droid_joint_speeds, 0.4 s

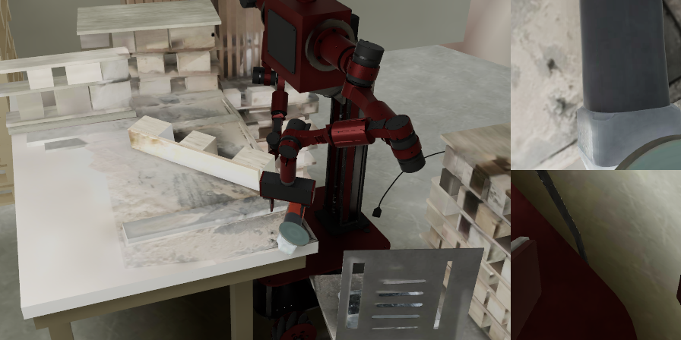R joints 92 -83 -155 -58 -67 36 68, 197 -155 -290, 75 21 -63, 56 -70 44, 55. L joints -15 12 39 -126 -97 62 86, 288 481 111, -15 -29 -95, -80 60 -6, 86. Camera 1002 1906 1270, -33 -78 -54, -92 39 0

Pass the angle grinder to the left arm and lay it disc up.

[0.00, 0.00, 0.00, 0.00, 0.00, 0.00, 0.00, 0.41, 0.20, -0.38, 0.01, -0.24, 0.42, -0.34, 0.05, 0.18]
